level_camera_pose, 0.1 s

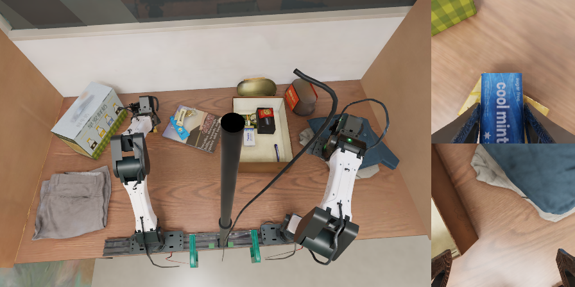R 387 791 378, 18 91 36, 90 0 -44, 92. L -347 952 618, -36 81 46, 80 1 60, 40. Camera 1007, -1 88 47, 100 2 0
R597698344518591536590500456092 L413738404464581546580501560040

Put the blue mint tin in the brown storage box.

R597698344518591536590500456093 L415731404464581547580500560036
